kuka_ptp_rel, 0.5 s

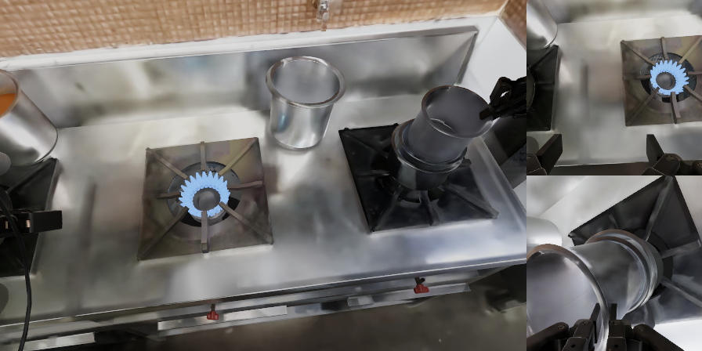R joints -4 23 -32 -91 36 101 -26, 604 -541 288, 14 37 -92, -30 -87 -40, 12. L joints 5 -64 5 -162 3 126 6, 350 365 383, 47 2 -88, 2 -100 -2, 88. Camera 124 10 855, 52 -3 -85, -6 -100 0

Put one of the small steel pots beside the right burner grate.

R: PTP_REL {A1 0.06, A2 0.05, A3 -0.61, A4 2.92, A5 -0.51, A6 -2.86, A7 1.12}
R: GRIP(0.2)
